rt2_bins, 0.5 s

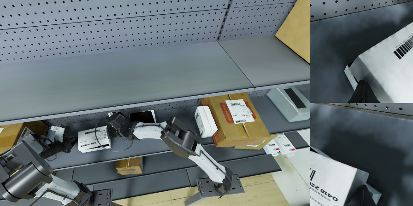R 335 238 49, 39 70 -60, 54 -70 -46, 0. L 293 404 66, 64 -49 -59, -42 -87 26, 0. Camera -96 -7 807, 62 -4 -78, -10 -99 -2

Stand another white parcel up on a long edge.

0 111 130 164 132 126 135 255 123 129 148 131 125 127 255
